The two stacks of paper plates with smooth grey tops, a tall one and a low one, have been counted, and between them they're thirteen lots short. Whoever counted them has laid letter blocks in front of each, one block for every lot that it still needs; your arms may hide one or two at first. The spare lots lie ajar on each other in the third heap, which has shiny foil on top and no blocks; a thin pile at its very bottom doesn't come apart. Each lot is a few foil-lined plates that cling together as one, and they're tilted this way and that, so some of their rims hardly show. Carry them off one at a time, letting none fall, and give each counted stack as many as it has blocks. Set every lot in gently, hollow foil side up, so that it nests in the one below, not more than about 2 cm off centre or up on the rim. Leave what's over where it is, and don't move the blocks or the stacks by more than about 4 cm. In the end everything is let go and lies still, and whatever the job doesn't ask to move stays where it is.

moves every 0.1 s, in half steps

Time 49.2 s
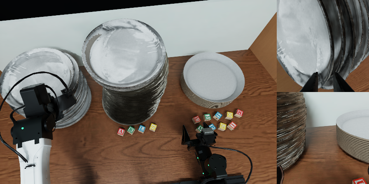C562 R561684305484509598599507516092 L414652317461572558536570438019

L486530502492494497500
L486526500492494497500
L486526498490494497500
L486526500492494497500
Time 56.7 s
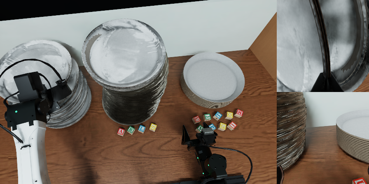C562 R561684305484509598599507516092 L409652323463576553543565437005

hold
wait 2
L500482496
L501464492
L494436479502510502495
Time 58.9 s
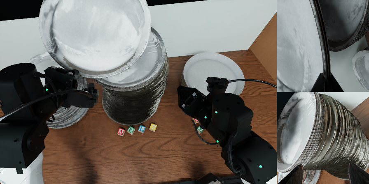C562 R537618314465544583569572492048 L459603321519545587466586463005

R437370507474496553494 L595518519505528513495
R438398515479496546493 L571518514501516510495
R439416519483496540500 L557524508495508508495
R449456520489496527500 L532524506493500505495
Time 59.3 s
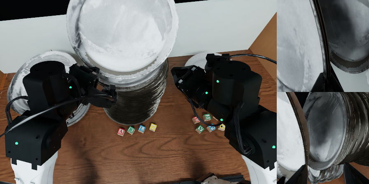C562 R528603318456545577553583482040 L472604323526543586458586470005

R457488523494496517500 L511518505496498502495
R473502511497496508500 L500512502
R482498502 L500512500
R486502498 L502516496494500499495
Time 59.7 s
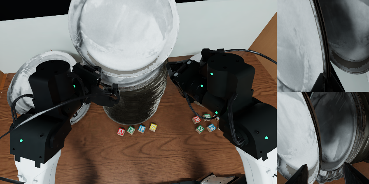C562 R526602320453544577549585481040 L472604324524543587458585469005

R486502500 L502516496494500497495
R488502501 L502512496
R488502501 L503506494
R490500499 L501496492
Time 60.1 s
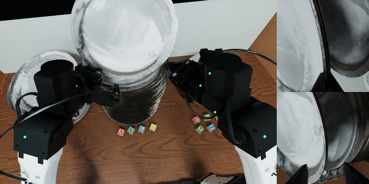C562 R525603320453544576549585481040 L472606324524546586458585466005

R494498499 L501492492
L501494492
L503494494
R500496498 L502498498
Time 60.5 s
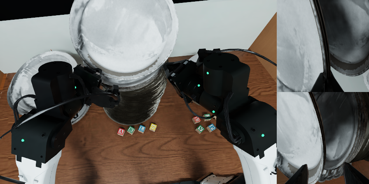C562 R524603320452545575549585481040 L472606323524545586459585467005

R500496498
R500496498
R502496498
hold
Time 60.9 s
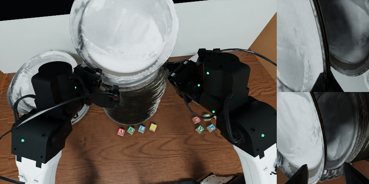C562 R524603320452544576549585481040 L472606323524545586459585467005

hold
hold
hold
R493510511500500502500
R483522524501500506500
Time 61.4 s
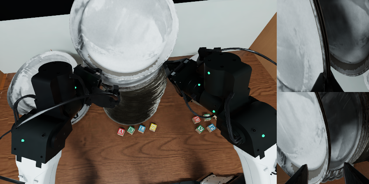C562 R523601322451541577548586484040 L473605323524545586459585467005

R478534534
R478544532492500499500
R481532528494500499500
R479530530494500497500
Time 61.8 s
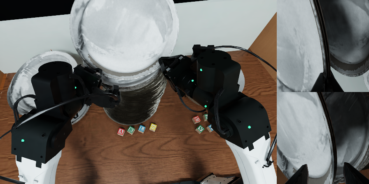C562 R520603326450539577545588485040 L473605323525545586459585467005

R479534526492500495500
R483532522492500495500
R490522513
R495516509
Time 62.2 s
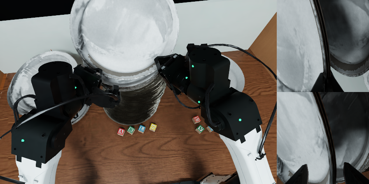C562 R518606328450541576547587483040 L473605323525545586459585467005

R495514508
R497514508
R497516506
R495514506
R497514506
R497514506
R499512506
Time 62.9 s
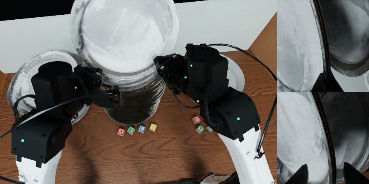C562 R518607329450542576547587483040 L473605323525545586459585467005

R500510504
R502506502
hold
hold
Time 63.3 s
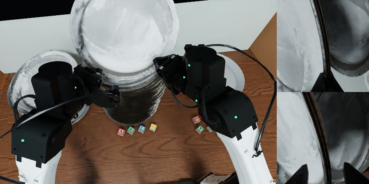C562 R517608329450543575547586482040 L473605323525545586459585467005

R502496498
R502496498
R502496498
R502496498
R502496498
hold
R502496498
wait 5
R500496498500500502465
R500496498500500502465
R500496498500500500488
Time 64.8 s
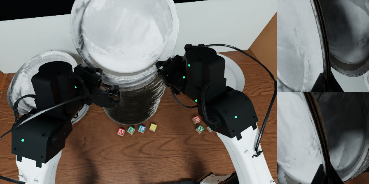C562 R518608329451543576548586482005 L473605323525545586459585468005

hold
R500496500
R500496500
R500496500
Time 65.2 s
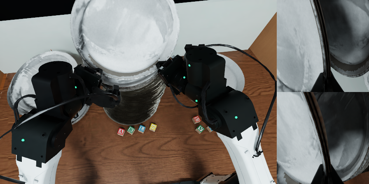C562 R518608329451543576548586482005 L473605323525545586459585468005

R500496500
hold
hold
hold
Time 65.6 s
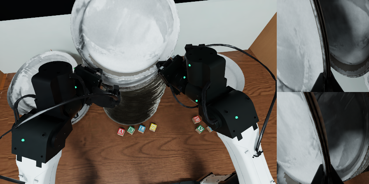C562 R518608329451543576548586482005 L473605323525545586459585468005

R498498500500500502495 L498500500500500502527
R498498500500500502495 L498500500500500502527
R500496502 L498502498498500502518
hold
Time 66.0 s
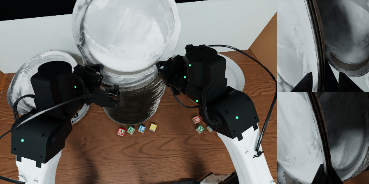C562 R518608329451543575546586480004 L473605323525544586459586468031

hold
L500504500
L494496483
L490484467
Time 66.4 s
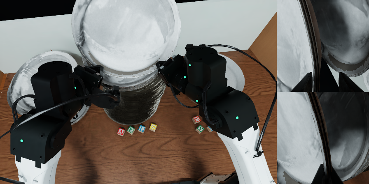C562 R518607329451543576546587481004 L473605322525546585458584466031

L484470448
L483458436
R518502502 L464468428501490494500
R538502504 L444474421497482490500
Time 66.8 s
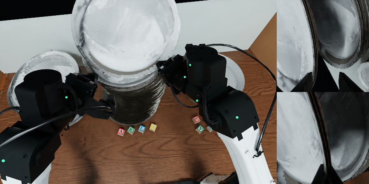C562 R519607330451543576547586482004 L469603313524549584458583463031

R566502501496506502496 L412514442492472485500
R585502491492510503496 L393546466490464481500
R611504478487516505496 L391582482482464480500
R626500474487520507496 L398598491476468477500
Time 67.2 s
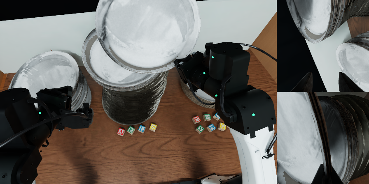C562 R535609331459547578545585472004 L449610306507553584473582450031

R638498473487524509496 L402602497477470475496
R638500475487524509496 L404600497481472474500
R635506479487524509496 L406598493483472474495
R629512482487522509496 L408596492483472476500
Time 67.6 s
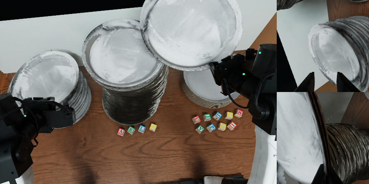C562 R559610330472553580536583458004 L431625307497563578491577437027

R624534492485522510496 L408596492482472478500
R620552503483522510496 L406596493484472478500
R610582510479522510496 L411600502484472478500
R603608516475524511496 L418606511482474478500
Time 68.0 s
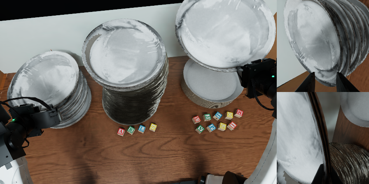C562 R584618330486559580523580445004 L412642306488571569512570430026

R586630520475526511496 L443602522484478480500
R572636518479528512496 L463594526486478482500
R547646509479532512496 L479576524491484487500
R530646501479536512496 L488564519493488491500
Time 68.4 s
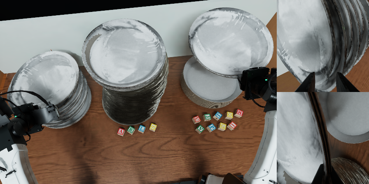C562 R596641336494566574512575434004 L404654310486575564523565428026

R510648499479540510496 L497546510495492493500
R496650504477540509496 L502532502495494493500
R487654505477540509496 L502522500497496494500
R491656505477542509496 L502520500498496496500
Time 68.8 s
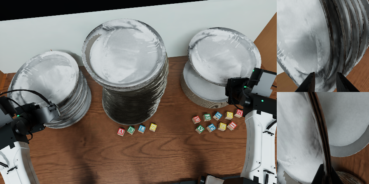C562 R595662339501572569501569428004 L404657311486576563524565428026

R498650504479540508496 L502520500498498496500
R504648504479536508496 L504520498496498496500
R506638497481526506496 L504512498
R507626489485518504496 L502508498
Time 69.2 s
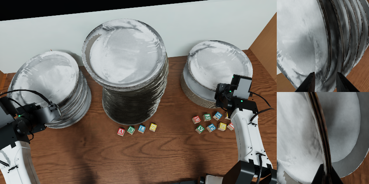C562 R595683343509576564489565425004 L404658311486577563525564427026

R504598482490512503496 L502506498
R500580480490508503496 L500504498
R498556480490506503496
R496538481492506501496
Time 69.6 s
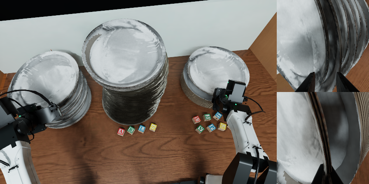C562 R596693343510577563486564424004 L404659311487577562526563427026

R496528483492504501496
R496526483492504501496
R496526483492504501496
R496524483492504501496
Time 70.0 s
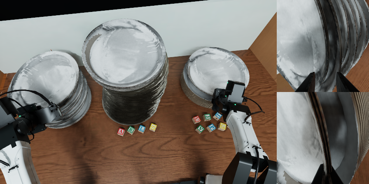C562 R595694342511578562486563424004 L404659311487577562526563427026

R496520485494504501496
R499514490
R499508494
hold
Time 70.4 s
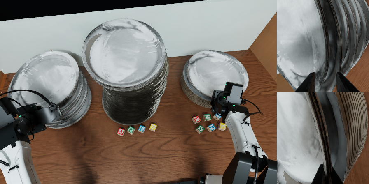C562 R595697341511579560484561423004 L404659311487577562526563427026

hold
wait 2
R490504501 L497512512
R478508502 L495524526
R482508502 L495534530
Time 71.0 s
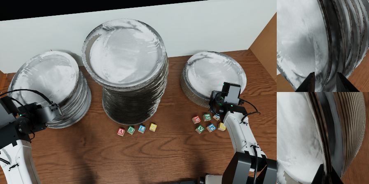C562 R593698340511580559485560422004 L404660313486576563525564428026

R492504503 L495538530
R502496504504502498514 L495534524
R504494502502502498509 L496528522
R500480498502500500506 L498526518
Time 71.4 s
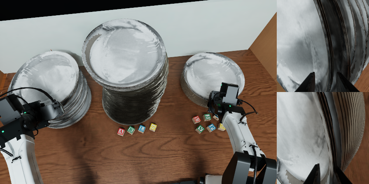C562 R592699340511580559484560422014 L403665317487577562525564427026

R497464492 L498522518
R493440477506500499500 L501520512500500498486
R488420466512500497500 L501520506500500498486
R484418444531500493500 L502514504500500498493
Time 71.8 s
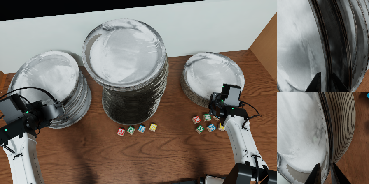C562 R591692335511579561485562423013 L403668318487577562525563427012

R479436415539500492500 L502508504
R477472397537500492500 L502502504
R479488403533500494500 L502502504
R484496424525500495500 L502500504
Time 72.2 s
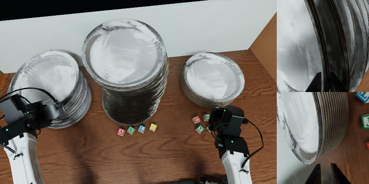C562 R587686319515563576488577438013 L403669318487577562525563427012

R490498443521500496500 L502500504
R495498471512500497500 L502500504
R497500488506500499500
hold
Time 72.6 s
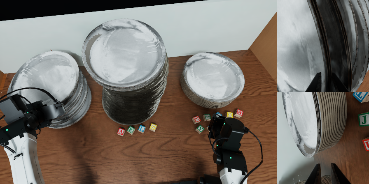C562 R586685314516557581489582444013 L403669318487577563525564427012

hold
L502502502500500500493
L502502500500500500493
hold
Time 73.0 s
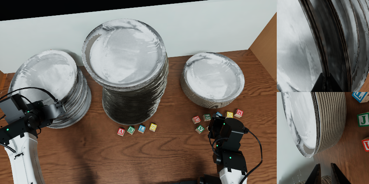C562 R586686314516557581489582444013 L403669319487577563525564427005

hold
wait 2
L496484496500498504490
L495464491503498508496
L493446489501498510496
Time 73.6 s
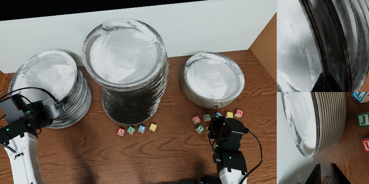C562 R586686314516557581489582444013 L403669318487577562525563427004

L491428489500500514496
L489422493502500514496
L486424502506500517496
L485438506508502515496
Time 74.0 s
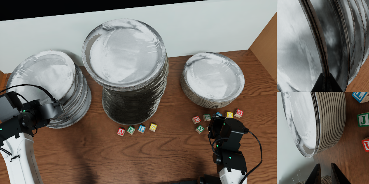C562 R586686314516557581489582444013 L403663316485579560525562425004

L489454507507502513496
L491464505505502511496
L491464507507502511496
L491462507507504511496
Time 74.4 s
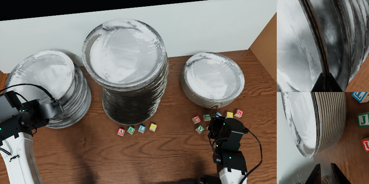C562 R586686314516557581489582444013 L402662316484579559524561425004

L493462507507504511496
L495468506507502509496
L496482502503502506496
L498490500
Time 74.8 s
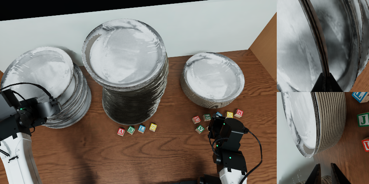C562 R586686314516557581489582444013 L402658317482577561521564426004

L500490502
L500494500
hold
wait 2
L502478500
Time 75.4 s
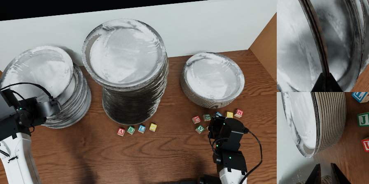C562 R586686314516557581489582444013 L402657317481577561520564426004

L502460500
L494432501508504503496
L484422502513510506496
L477404504519518506496
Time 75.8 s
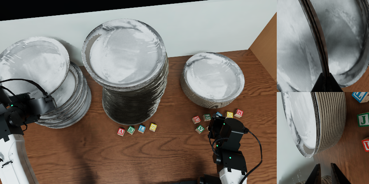C562 R586686314516557581489582444013 L401644316479572566516569430004

L472388501523522507496
R484476502502492498500 L479372506527528509496
R469454505502486496500 L491364509529532509496
R449418508507476493500 L523366515529536509496
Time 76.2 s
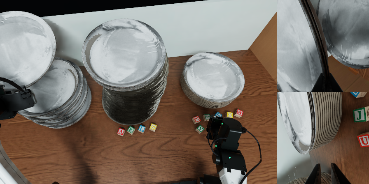C562 R582686313512560579491580441013 L396620315481560577504579439004

R438374517515470490500 L546370519531536510496
R426350518519466488508 L588398522527538507496
R420344515517462488508 L618424525523536507496
R418342515518462486507 L646470528512536503496
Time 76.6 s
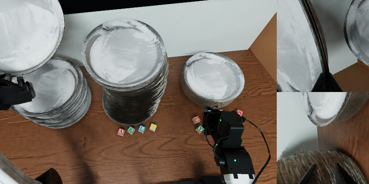C562 R569664315498553585506585447022 L411602319492546588486587453004

R418346515516462486500 L652498523506532503496
R416352515514460485506 L650514513502524504496
R418354513514462485500 L640524508500516504496
R416352513516460486505 L631534517497512506496
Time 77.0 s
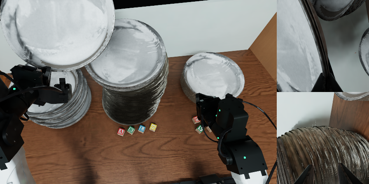C562 R555642318482549585523586455029 L441600322510541591471589463004

R412352510516458486500 L624542526493510507496
R413352508516458486506 L615542531493506507496
R411352508515456488500 L609538532497506510496
R413360508515458488505 L591534532499502508496
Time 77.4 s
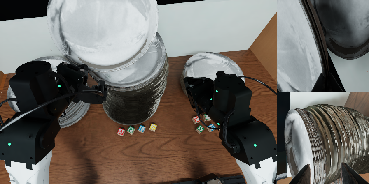C562 R540620321467548581538585465035 L465602324520540590461587470004

R413362504517458490500 L577536531499500506496
R420388509515462492500 L555536528496494504496
R426410518515468494500 L543538527492490501496
R441454524509478495500 L519536524492488501496
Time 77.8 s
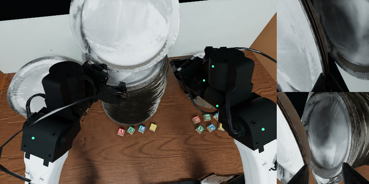C562 R527603325455545577547585477037 L477604326523539589458587473004

R455484527506486497500 L504528523494488499496
R476498513504492498500 L492520517494488499496
R490492503504496500500 L494522515494492497496
R496490498 L498520514494494497496
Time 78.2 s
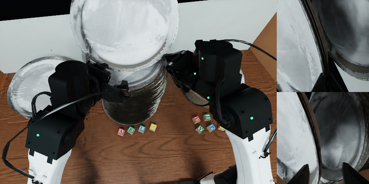C562 R523603328453545576548585480037 L477604327520539590458586472004

R498494496 L499520512494494497496
R498494496 L499520512494496499496
R496494496 L501518510
R498494496 L501516508
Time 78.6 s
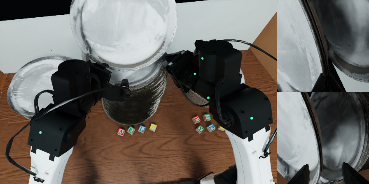C562 R523603328453545576549585480037 L477606328518541590460586469004

R498494496 L500510504
R498496498
hold
hold
